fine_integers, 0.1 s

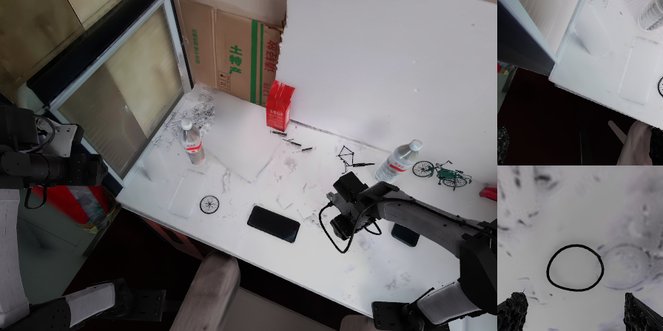R 241 -250 32, -3 -2 -100, 52 -85 0, 65. L 270 448 321, 46 1 -89, 2 -100 0, 94. Camera -1 56 871, 48 1 -88, 4 -100 1
24073,-24978,3245,30156,8487,-534,6507,27036,44798,32059,-30507,-383,-7374,9400

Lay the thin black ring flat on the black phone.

24859,-24487,1987,30265,8519,-117,6450,27034,44796,32062,-30507,-384,-7376,9400
